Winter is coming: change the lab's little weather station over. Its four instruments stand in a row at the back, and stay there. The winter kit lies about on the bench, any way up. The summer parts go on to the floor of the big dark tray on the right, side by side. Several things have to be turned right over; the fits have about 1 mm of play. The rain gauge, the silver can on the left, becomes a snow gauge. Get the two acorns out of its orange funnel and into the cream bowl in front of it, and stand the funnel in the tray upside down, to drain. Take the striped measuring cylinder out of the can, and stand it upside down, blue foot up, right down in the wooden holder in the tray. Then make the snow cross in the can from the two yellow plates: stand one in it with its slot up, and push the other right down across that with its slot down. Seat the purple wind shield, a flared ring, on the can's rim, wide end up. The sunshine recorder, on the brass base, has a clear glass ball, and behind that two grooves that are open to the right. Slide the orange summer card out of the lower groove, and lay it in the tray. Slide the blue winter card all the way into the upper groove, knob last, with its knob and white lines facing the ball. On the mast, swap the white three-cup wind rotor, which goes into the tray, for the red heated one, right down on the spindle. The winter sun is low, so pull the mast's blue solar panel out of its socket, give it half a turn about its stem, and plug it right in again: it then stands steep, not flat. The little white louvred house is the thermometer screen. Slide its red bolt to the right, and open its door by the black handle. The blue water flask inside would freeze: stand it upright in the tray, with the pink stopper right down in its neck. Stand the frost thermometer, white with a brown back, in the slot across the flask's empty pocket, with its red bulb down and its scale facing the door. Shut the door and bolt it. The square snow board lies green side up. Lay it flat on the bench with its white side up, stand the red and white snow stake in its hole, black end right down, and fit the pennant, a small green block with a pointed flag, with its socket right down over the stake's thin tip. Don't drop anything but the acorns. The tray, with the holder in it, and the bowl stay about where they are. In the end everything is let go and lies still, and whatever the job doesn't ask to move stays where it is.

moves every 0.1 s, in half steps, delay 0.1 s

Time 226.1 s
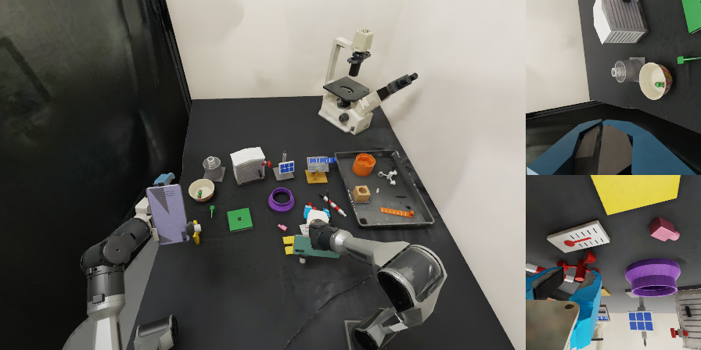C549 R553709381518571568403502523042 L438649358517548586493588453048

R493498504
R493498504
R493498504
R491498505
R491498505
R492498502
R494498501
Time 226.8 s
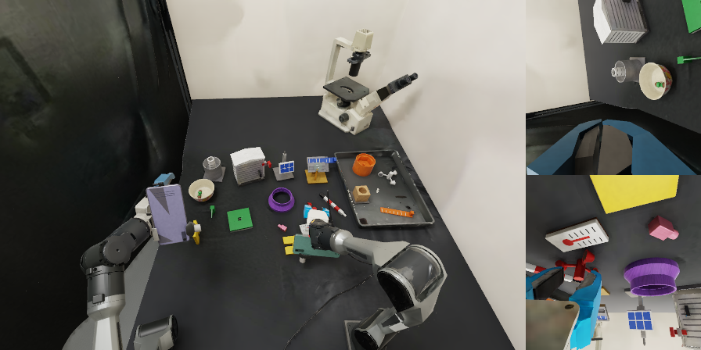C549 R552709381517571568403502523042 L438649358517548586493588453048

R495500503
R495500503
R494500501
R496498500
R496498500
R496500500
R496500500
R496500500
R496500500
R496500500
hold
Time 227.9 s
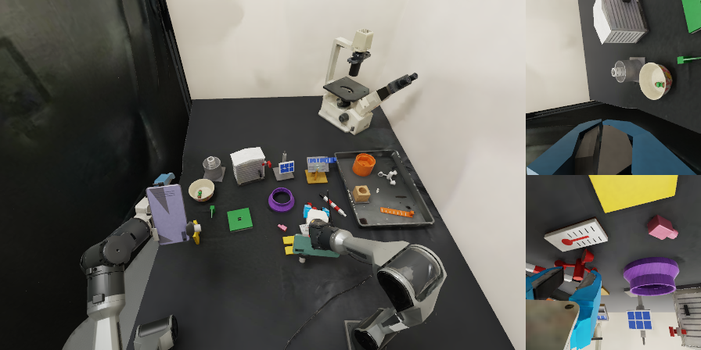C549 R552709381517571569403502523042 L438649358517548586493588453048

hold
hold
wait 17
R500498500500500500492
R500498500500500500492
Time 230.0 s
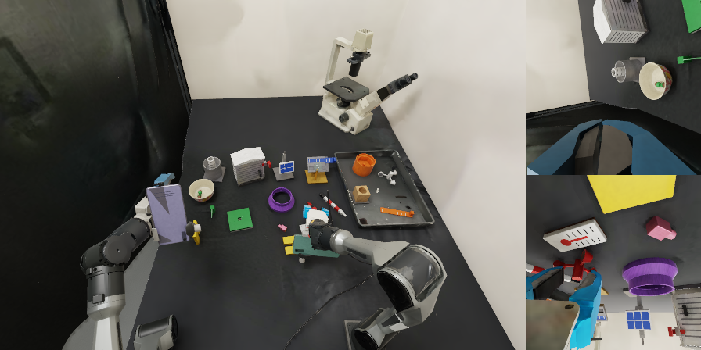C549 R552709381517571569403501522042 L438649358517548586493588453048

R498492501500500500485
R500486500500500500485
R498478501500500500485
R499472503501500502486
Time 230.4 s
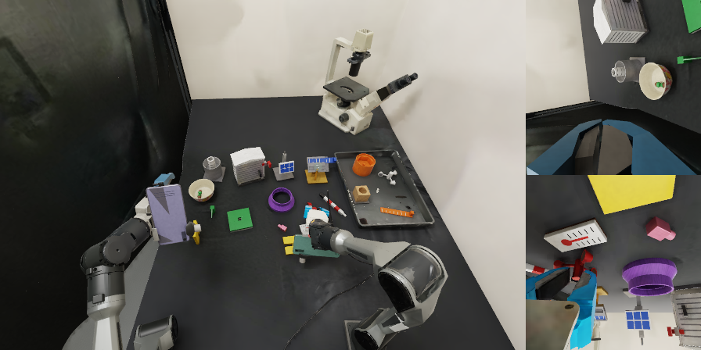C549 R552709381516571568402501522020 L438649358517548586493588453048

R501466506501502502489
R503462505503502501491
R503462505502502499495
R503466505502502499495
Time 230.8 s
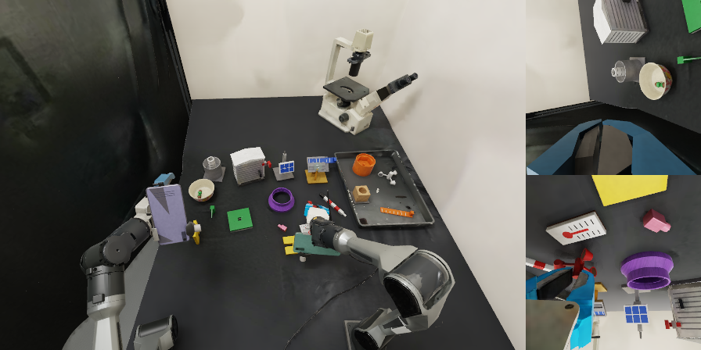C549 R551705381515571569402501521014 L438649358517548586493588453048

R502474503500502500494
R499482503
R499488503
R500490504
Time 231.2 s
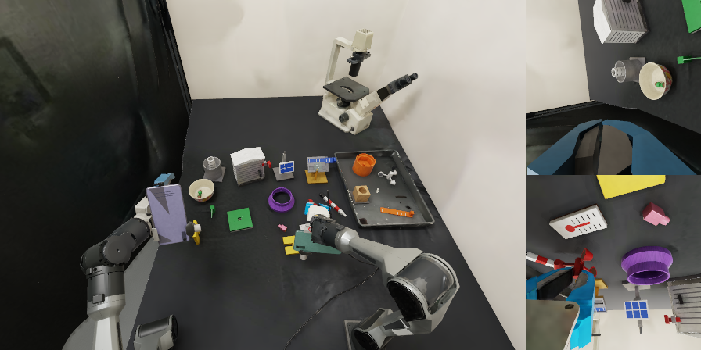C549 R551702381516571568402501521014 L438649358517548586493588453048

R500490504
R500490504
R500490504
R500488504
R500488504
R500490504
R500492504
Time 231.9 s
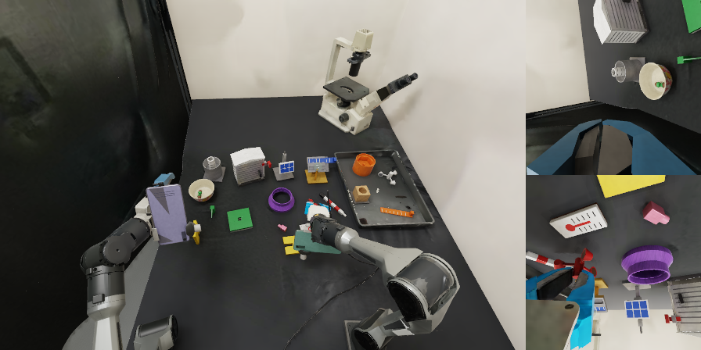C549 R552702381516571568402501522014 L438649358517548586493588453048

R500492504
R500492504
R500492504
R501494502
hold
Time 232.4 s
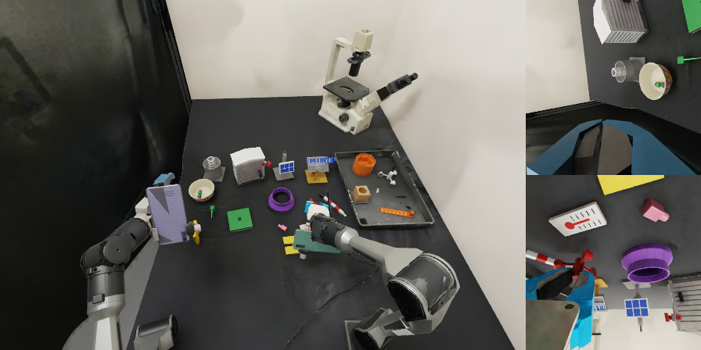C549 R551701381516571568402501522014 L438649358517548586493588453048

hold
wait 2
R497482506503500498490
R495462512
R485440536505500497490
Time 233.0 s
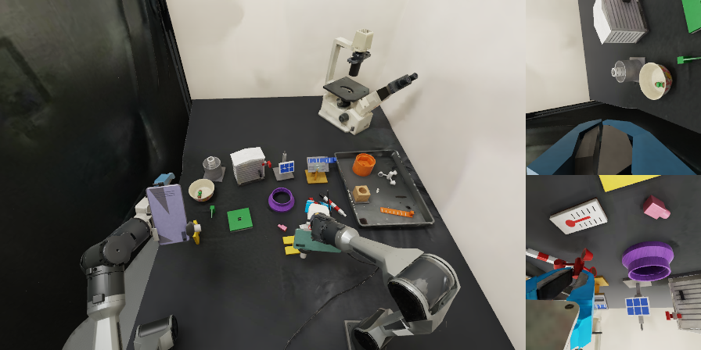C549 R552700382517571569403501523014 L438649358517548586493588453048

R475428555
R463430573498496497490
R457442583493494495490
R460460577490492494490
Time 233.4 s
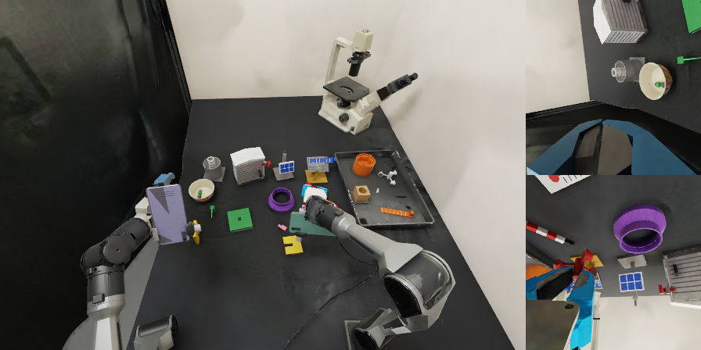C549 R548687391517568571403500523014 L438649358517548586493588453048

R463470569491490496490
R465480556492488498490
R465480556492486498490
R462478560493484499490
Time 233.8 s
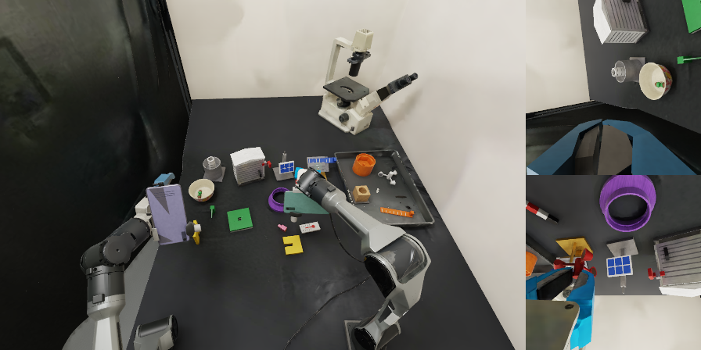C549 R542679404515571569402503518014 L438649358517548586493588453048

R463480557494484501490
R461478558496480500490
R459476562497478502490
R463478557498478501490
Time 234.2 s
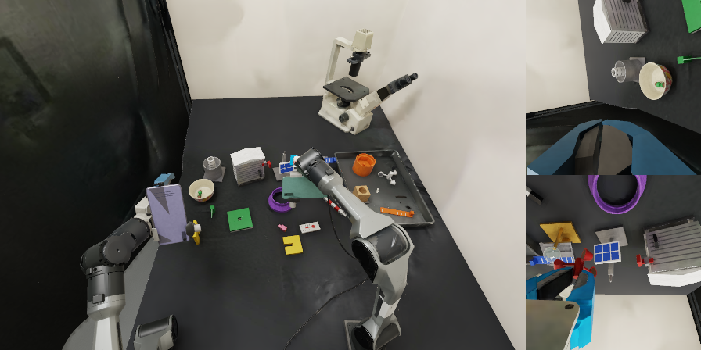C549 R536673414508573568400502509014 L438649358517548586493588453048

R461474558501476502490
R458474560503474501490
R463478553503476501490
R464484547503476501490
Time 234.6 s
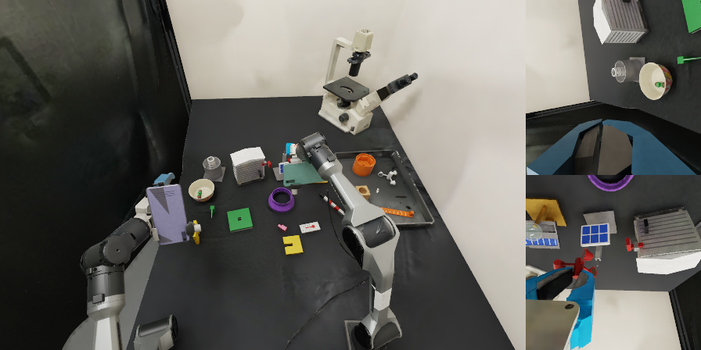C549 R531668423499573569400501498014 L438649358517548586493588453048

R468488541504476503490
R470492537504480503490
R474502535504482500490
R477510529503484501490
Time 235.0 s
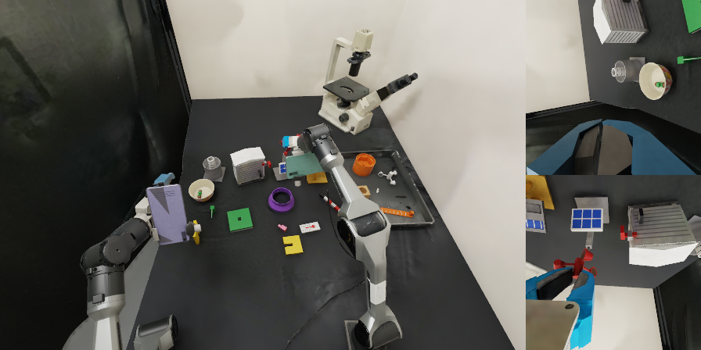C549 R526665430489571569401500484014 L438649358517548586493588453048

R481512524502488499490
R487516518500492500490
R489518513
R491520509
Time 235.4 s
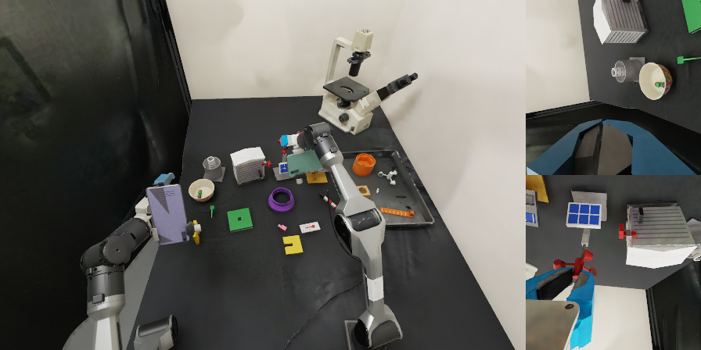C549 R524666433485571568403501478014 L438649358517548586493588453048

R493518508
R491518509
R492510511
R492500511
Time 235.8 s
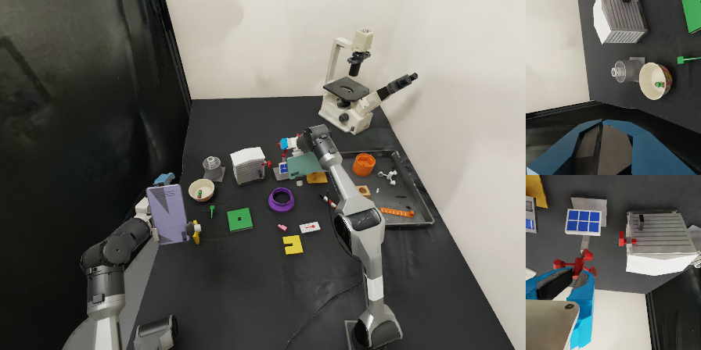C549 R524670433485573567403501477014 L438649358517548586493588453048

R492494511506500503490
R493492508
R493492508
R493492508
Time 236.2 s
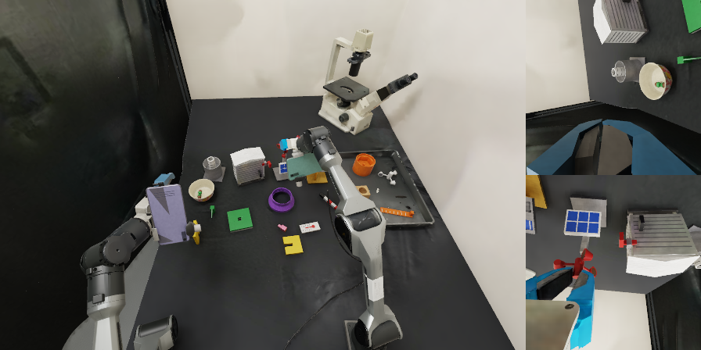C549 R524671433485573567403501477014 L438649358517548586493588453048

R493492508
R493492508
R493492508
R493492508
R495492507
